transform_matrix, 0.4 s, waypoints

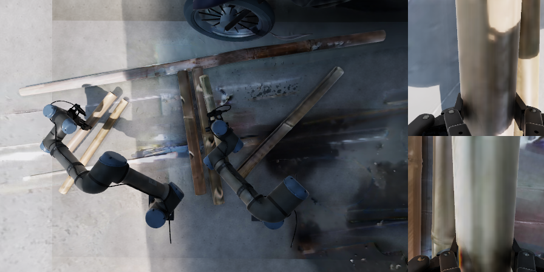R 520 -14 158, 4 2 -100, 25 -97 0, 50. L 525 813 81, -22 -27 -94, -60 -73 34, 53. Camera 480 58 1801, -1 0 -100, 1 -100 0
right matrix: 0.968 0.248 0.040 0.520 0.248 -0.969 0.015 -0.014 0.043 -0.005 -0.999 0.158; gripper: 0.050
left matrix: 0.772 -0.597 -0.219 0.525 -0.635 -0.725 -0.265 0.813 0.000 0.344 -0.939 0.081; gripper: 0.053

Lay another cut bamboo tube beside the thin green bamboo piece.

right matrix: 0.970 0.241 0.033 0.519 0.241 -0.971 0.010 0.126 0.034 -0.002 -0.999 0.148; gripper: 0.010
left matrix: 0.775 -0.596 -0.212 0.527 -0.632 -0.731 -0.258 0.815 -0.002 0.334 -0.943 0.099; gripper: 0.012
